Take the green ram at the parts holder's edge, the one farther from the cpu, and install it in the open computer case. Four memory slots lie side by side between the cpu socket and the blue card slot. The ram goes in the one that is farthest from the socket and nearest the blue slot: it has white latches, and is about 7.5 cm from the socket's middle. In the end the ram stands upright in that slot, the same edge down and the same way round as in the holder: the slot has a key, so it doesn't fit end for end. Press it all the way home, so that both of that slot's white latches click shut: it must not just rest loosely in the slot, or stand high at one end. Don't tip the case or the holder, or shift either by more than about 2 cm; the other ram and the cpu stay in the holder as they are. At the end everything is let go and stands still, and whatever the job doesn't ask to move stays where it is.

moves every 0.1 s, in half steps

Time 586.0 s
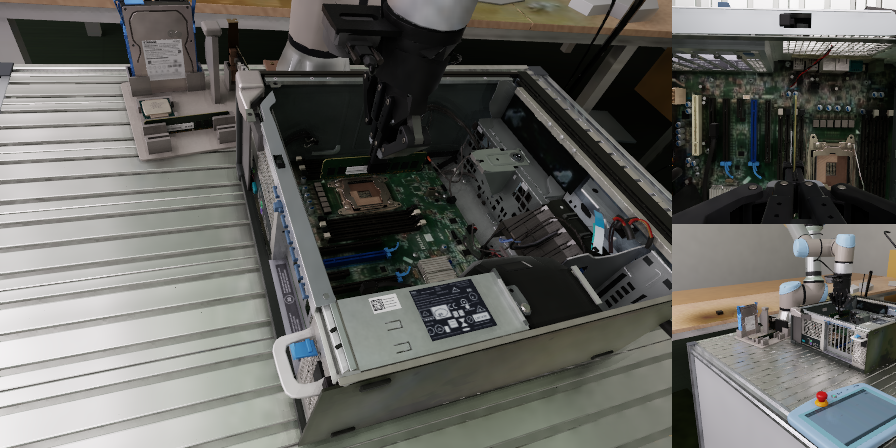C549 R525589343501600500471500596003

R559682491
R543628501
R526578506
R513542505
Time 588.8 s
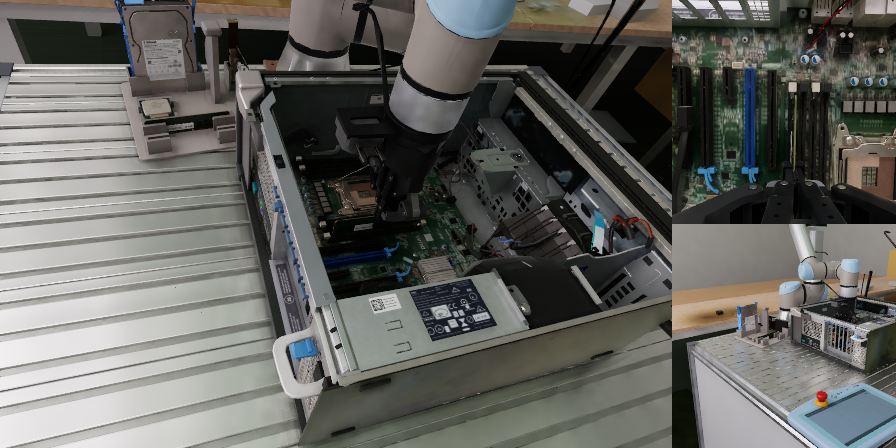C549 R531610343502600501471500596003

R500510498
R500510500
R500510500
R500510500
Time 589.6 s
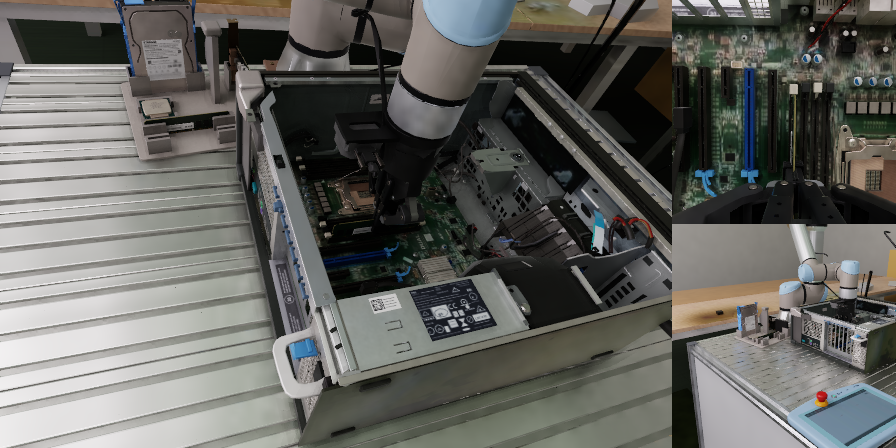C549 R531611343502600500471500596002

R500508500
R500506500
R500506500
R500506500
R500506500
R500504500
R500504500
R500506500
R500504500
R500504500
R500504500
R500504500
R500504500
R500504500
R500504500
R500502502502500500514
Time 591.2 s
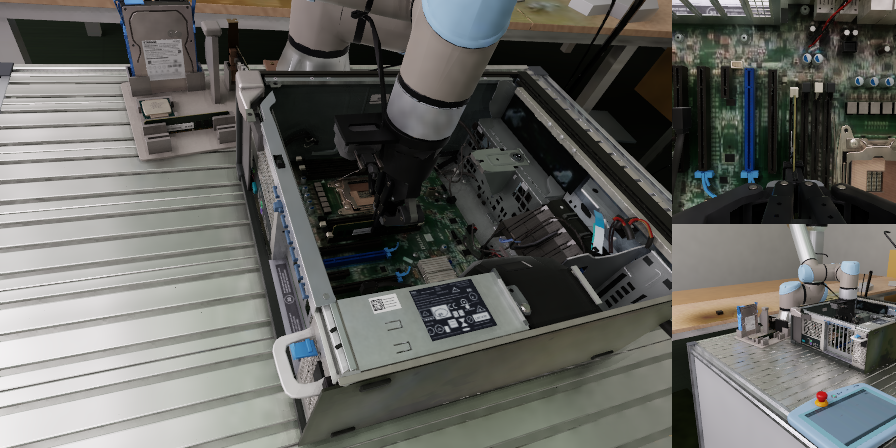C549 R531612343502600500471500596002

R500500502502500500510
R500488502502500500532
R500476500502500500532
R500464498500500500527
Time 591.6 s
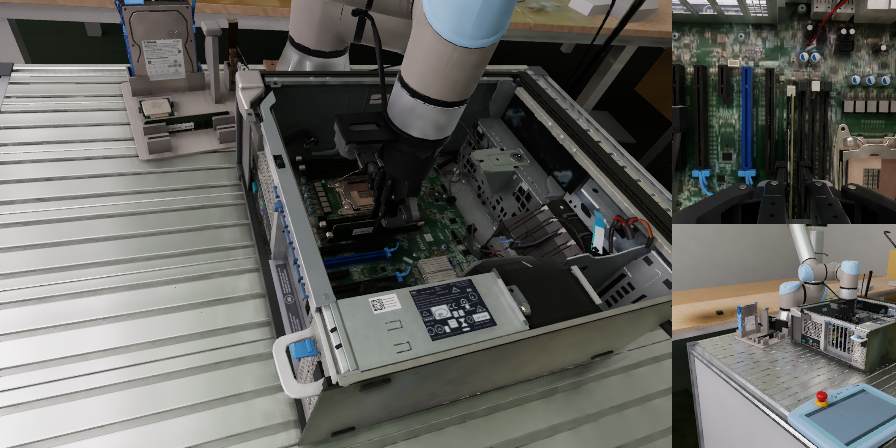C549 R531611343502600501471499596017

R499454496498500498520
R499452496498500498514
R499450496
R499454496
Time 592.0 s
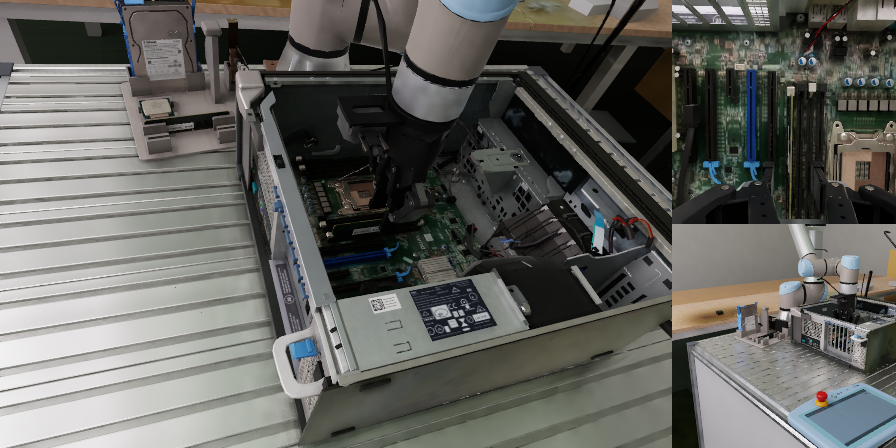C549 R531606343502600501472500596035

R500454498
R500454498
R498452498
R497450497
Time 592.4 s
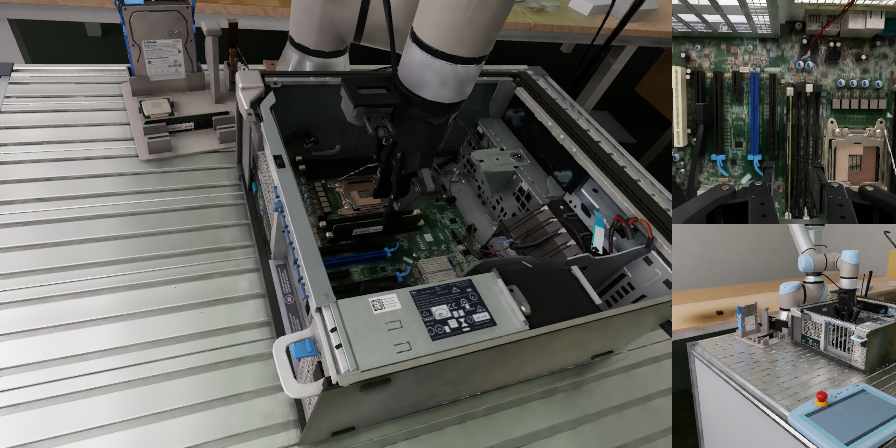C549 R531600343502600501472500596034

R497450497
R497448497
R499454496
R500466498
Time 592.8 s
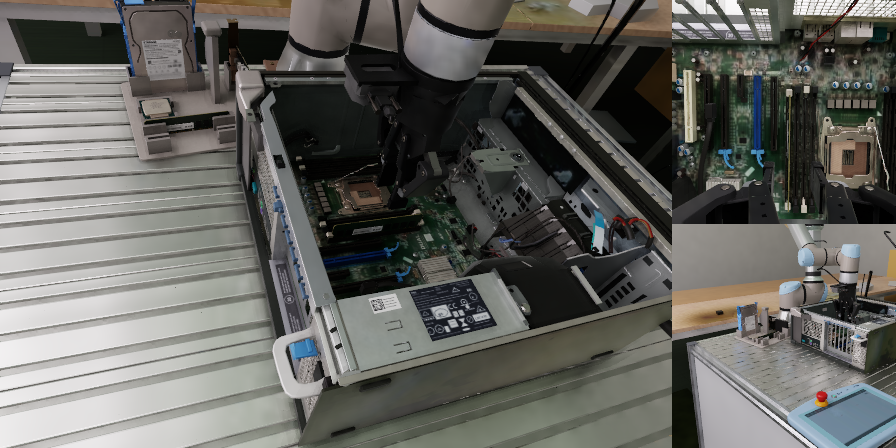C549 R531595343502600501472500596034

R500478498
R500488498
R500492498
R499496496
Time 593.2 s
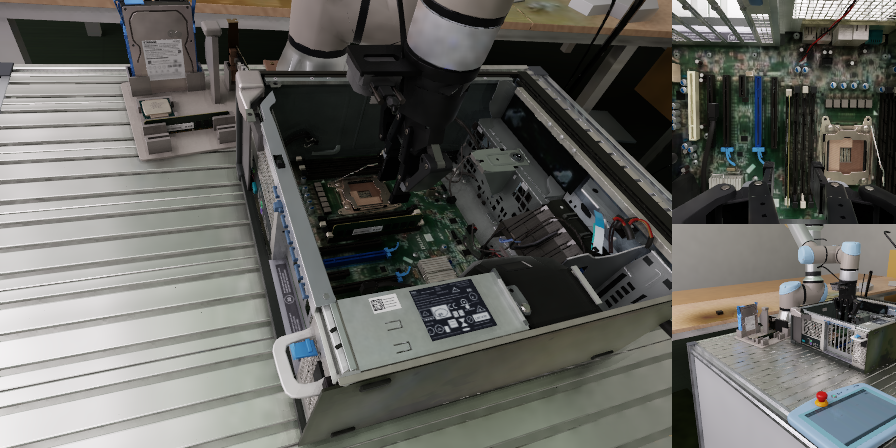C549 R531593343502600501472500596034

R499498496
hold
hold
hold
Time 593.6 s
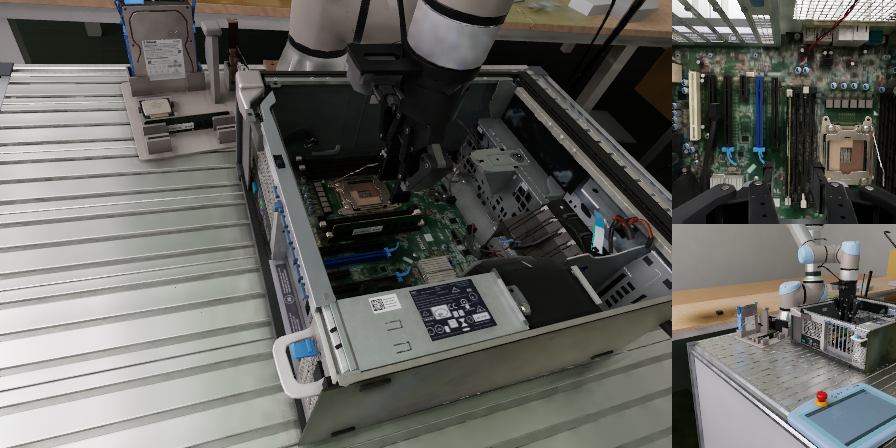C549 R531592343502600500472500596034

hold
hold
hold
hold
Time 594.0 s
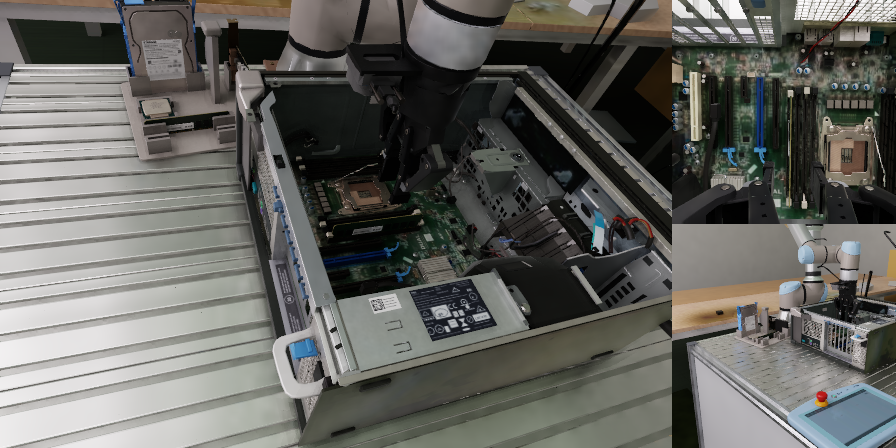C549 R531592343502600500471500596034

hold
hold
hold
hold
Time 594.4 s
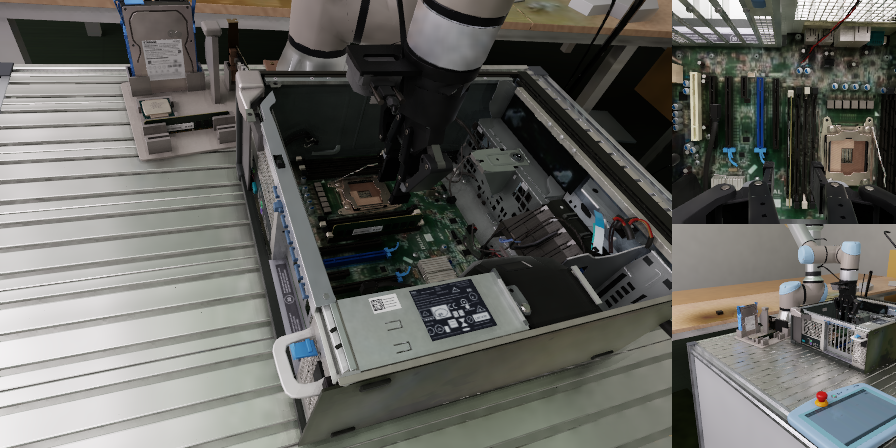C549 R531592343502600500471500596034

done
